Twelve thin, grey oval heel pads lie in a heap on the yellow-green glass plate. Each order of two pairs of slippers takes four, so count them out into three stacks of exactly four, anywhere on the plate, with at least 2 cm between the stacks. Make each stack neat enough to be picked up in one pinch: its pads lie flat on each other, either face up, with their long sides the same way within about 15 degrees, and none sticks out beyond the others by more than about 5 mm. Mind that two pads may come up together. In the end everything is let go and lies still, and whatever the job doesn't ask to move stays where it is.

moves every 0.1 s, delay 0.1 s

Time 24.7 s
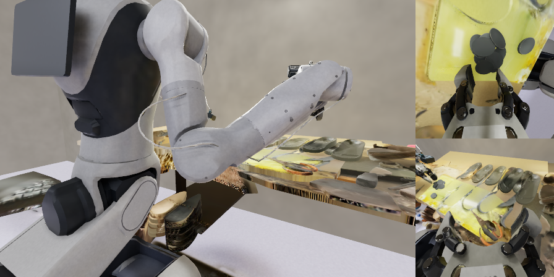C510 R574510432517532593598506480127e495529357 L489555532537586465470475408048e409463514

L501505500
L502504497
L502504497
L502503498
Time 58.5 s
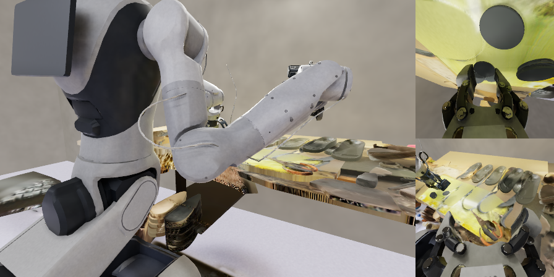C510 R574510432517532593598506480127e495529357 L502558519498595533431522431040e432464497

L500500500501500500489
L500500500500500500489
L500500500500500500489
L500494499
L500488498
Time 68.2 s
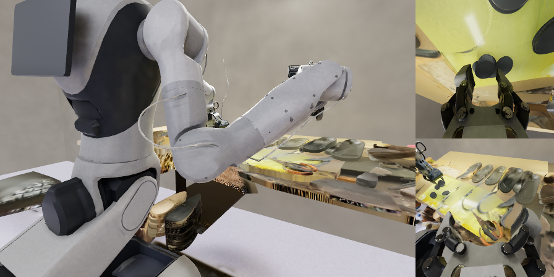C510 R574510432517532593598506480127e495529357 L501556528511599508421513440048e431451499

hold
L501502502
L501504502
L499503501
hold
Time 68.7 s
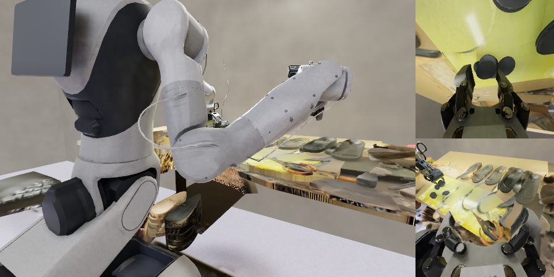C510 R574510432517532593598506480127e495529357 L501556528511599508421514440048e431452499

hold
hold
L499501500500501500475
L500500500500501500475
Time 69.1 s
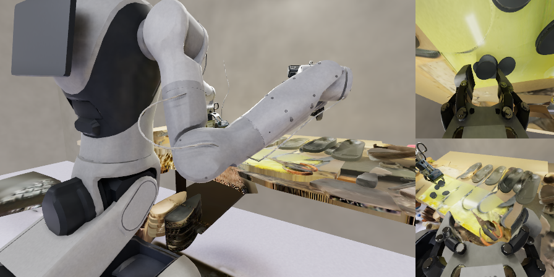C510 R574510432517532593598506480127e495529357 L501557528511599508421514440044e431452499

L500500500500500500484
L500500501500500500484
L500500501500500500485
L500494500
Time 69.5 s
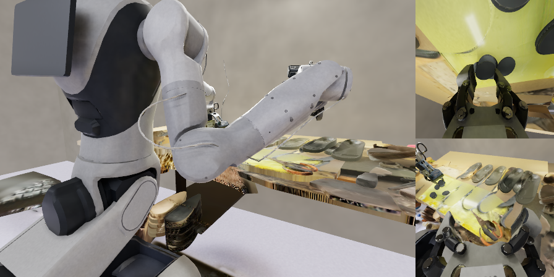C510 R574510432517532593598506480127e495529357 L501557528511599508421514440040e431451499

L499488499
L499479501500495499490
L500474501500490498490
L502473501501488497490
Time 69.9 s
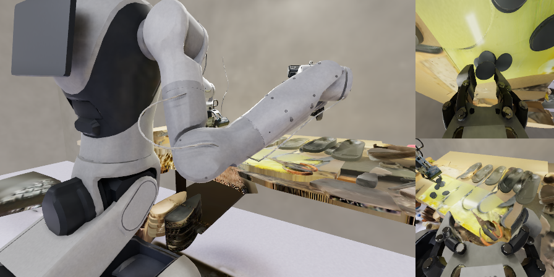C510 R574510432517532593598506480127e495529357 L501551528511599508424514436040e430447500

L502475501501487497490
L501477501501487497490e489487507
L501477501501487497490e488488507
L503486498499492497490
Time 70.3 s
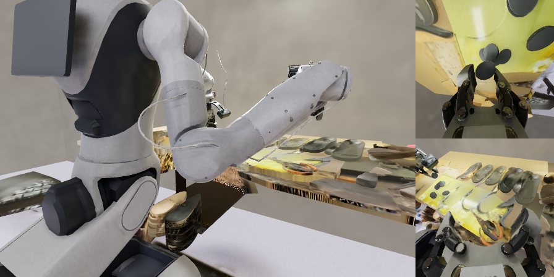C510 R574510432517532593598506480127e495529357 L501541529513598512441518421040e426440502

L503494499
hold
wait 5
L502502495500492498490
L504504491500484497490
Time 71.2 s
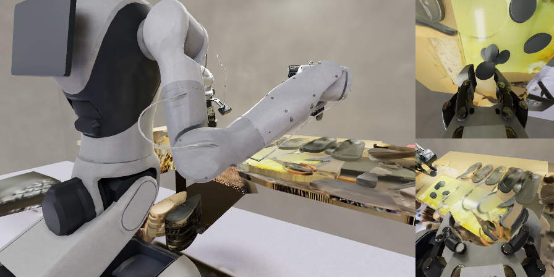C510 R574510432517532593598506480127e495529357 L501539528515598513445519419039e425439502

L504505487499483497490
L505506486499484497490
L504507485499484497490
L505507484500483497490
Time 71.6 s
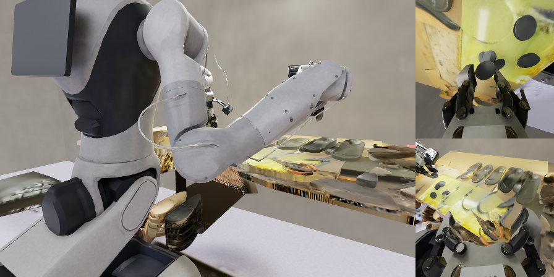C510 R574510432517532593598506480127e495529357 L503541525516597517469521407039e426440502

L505507484500483497490
L505507484499483497490e501511502
L504506485499483497490e500513503
L505507484499483496490
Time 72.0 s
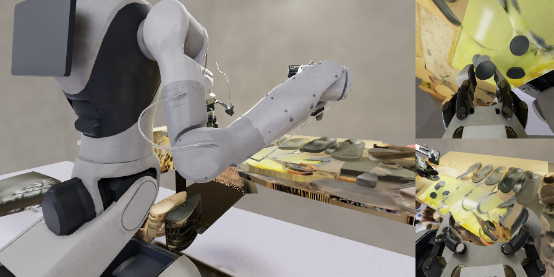C510 R574510432517532593598506480127e495529357 L505543520515596522497522403039e427442501

L505506485499483496490
L505507484499483496490
L506507485499483496490
L506507484499484497490
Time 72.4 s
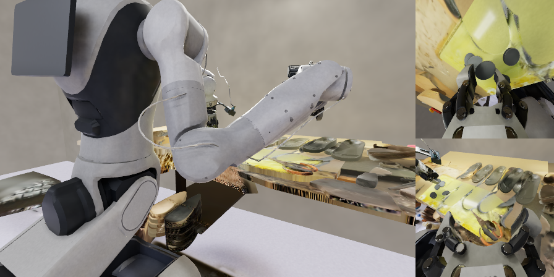C510 R574510432517532593598506480127e495529357 L506545515515596525525521405039e428446501

L507506485500483496490
L507506486500483496490e505517497
L506506485499483496490e504519497
L506507484498483496490
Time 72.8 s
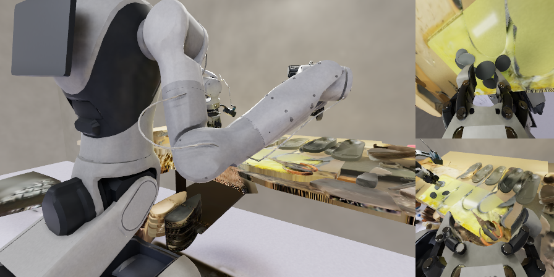C510 R574510432517532593598506480127e495529357 L508547510512595530553519417039e431452499

L506507485499483496490
L506508486500483496490
L506510486499483496490
L505511487499482496490
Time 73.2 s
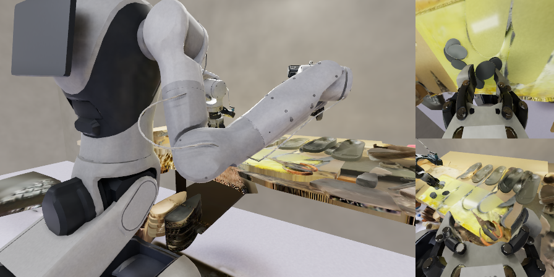C510 R574510432517532593598506480127e495529357 L510550504510595530574513435039e434456496

L503510496501488498490
L502507505504492499490e513493483
L501507504503495499490
L502506502502497499490
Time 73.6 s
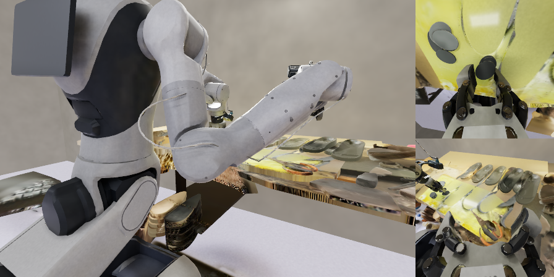C510 R574510432517532593598506480127e495529357 L511553502508594532583512446039e439455490

L501507499501497499490
L501507499501497500490
L500505499
L501504500
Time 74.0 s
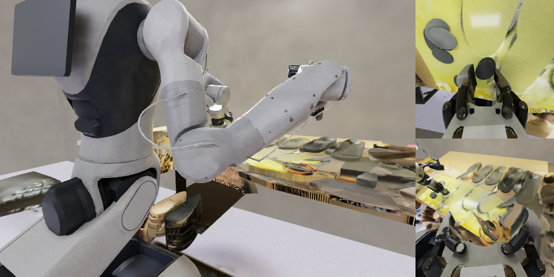C510 R574510432517532593598506480127e495529357 L511555502507594533585511449039e440456488

L501505500
L500504499
L500503499
Le502497497
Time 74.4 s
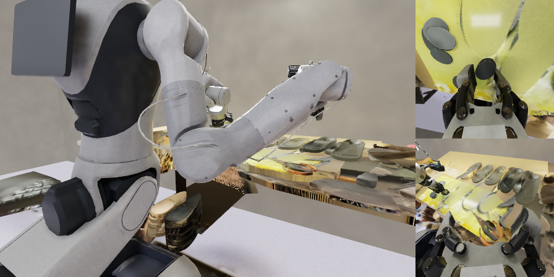C510 R574510432517532593598506480127e495529357 L511557502506594533586512450039e440456488

Le502496497
L502499502
L502499501
hold
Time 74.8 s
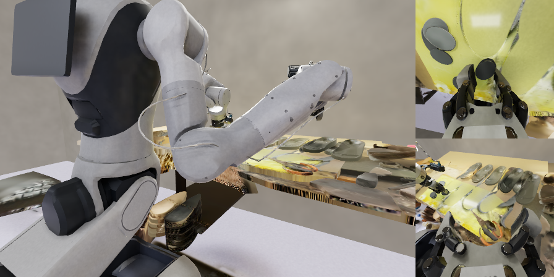C510 R574510432517532593598506480127e495529357 L511557502507594533586512450039e441456487

hold
hold
hold
hold
